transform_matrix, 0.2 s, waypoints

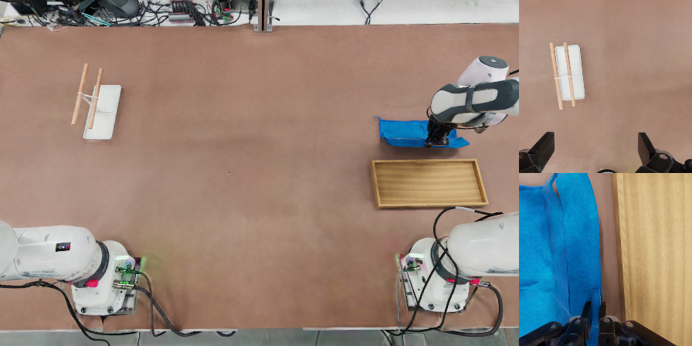R 393 -572 57, -21 2 -98, -98 4 21, 9. L 522 489 495, -2 1 -100, -10 -99 0, 84. Camera -65 31 1049, 33 0 -94, -1 -100 0
right matrix: -0.045 -0.977 -0.206 0.393 -0.999 0.042 0.021 -0.572 -0.012 0.207 -0.978 0.057; gripper: 0.009
left matrix: 0.995 -0.102 -0.022 0.522 -0.102 -0.995 0.007 0.489 -0.023 -0.004 -1.000 0.495; gripper: 0.084

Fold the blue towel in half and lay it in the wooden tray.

right matrix: -0.014 -0.954 -0.299 0.344 -1.000 0.013 0.003 -0.570 0.001 0.299 -0.954 0.095; gripper: 0.000
